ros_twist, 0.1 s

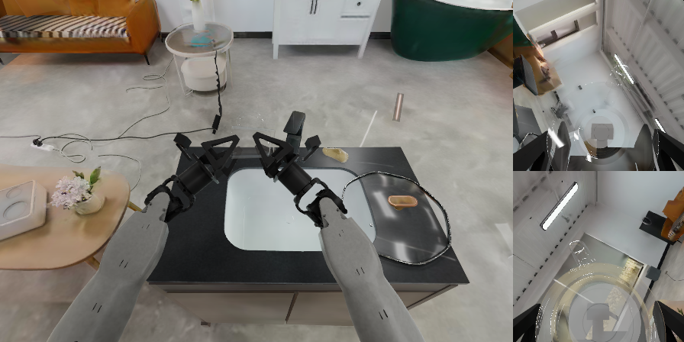R 589 55 252, 63 69 36, 50 -1 -87, 89. L 585 110 246, 56 -76 32, -49 0 87, 81. Base. Head 0 50. Camera 161 61 664, 64 0 -77, 0 -100 0

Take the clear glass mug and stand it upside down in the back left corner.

right_twist: {linear: {x: 0.013, y: 0.022, z: 0.007}, angular: {x: 0.00, y: 0.00, z: 0.00}}
right_gripper: {position: 0.090}
left_twist: {linear: {x: 0.000, y: 0.000, z: 0.000}, angular: {x: 0.00, y: 0.00, z: 0.00}}
left_gripper: {position: 0.040}
cmd_vel: {linear: {x: 0.000, y: 0.000}, angular: {z: 0.00}}
head: {pan: 0.00, tilt: 0.00}
